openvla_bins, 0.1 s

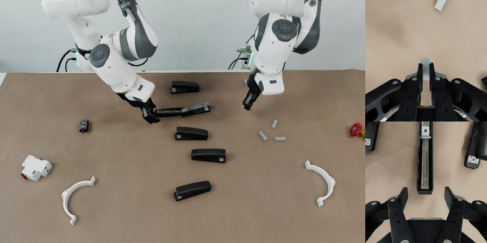R -103 -29 1061, 38 44 81, 27 79 -56, 66. L 239 -58 1036, -9 55 83, -57 66 -50, 11. Camera 891, 2 -58 -81

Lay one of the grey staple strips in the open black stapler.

128 128 128 128 128 128 193 119 126 129 128 148 150 1
